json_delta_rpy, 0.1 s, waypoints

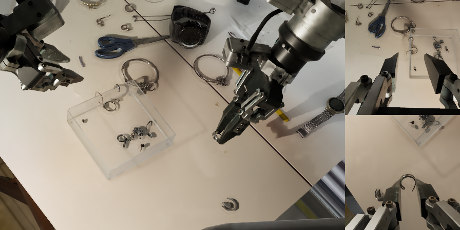R 370 -54 63, -27 40 -87, 94 -6 -32, 23. L 439 174 127, 35 -62 -70, -87 -49 0, 36. Camera -2 199 699, 52 -23 -82, -12 -97 20

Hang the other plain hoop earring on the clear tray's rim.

{"right": {"position": {"x": -11.2, "y": 71.9, "z": 10.0}, "rotation": {"roll": 22.2, "pitch": -3.4, "yaw": 12.3}, "grip": 0.19}, "left": {"position": {"x": -0.7, "y": -0.3, "z": 0.7}}}
